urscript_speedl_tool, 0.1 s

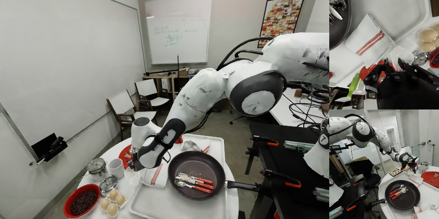R -195 619 542, -20 97 12, -84 -11 -53, 40. Camera 712, -4 44 90, 100 8 0

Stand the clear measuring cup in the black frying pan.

speedl(in_tool([-0.002, 0.003, 0.029, 0.00, 0.00, 0.00]), a=5)
rq_move(138)
